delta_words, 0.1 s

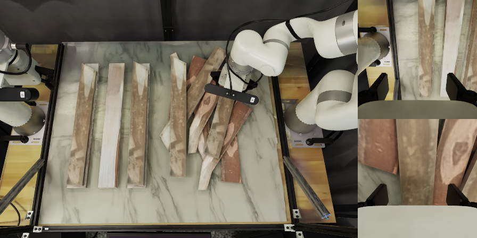R 191 887 447, 0 100 0, -96 0 30, 86. L -411 655 340, 0 100 0, 100 0 0, 88. Camera 954, -1 94 34, 100 1 0

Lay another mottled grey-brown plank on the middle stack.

R right 1 down 2 tipaway 0 open 1 L right 0 tipaway 0 open 1
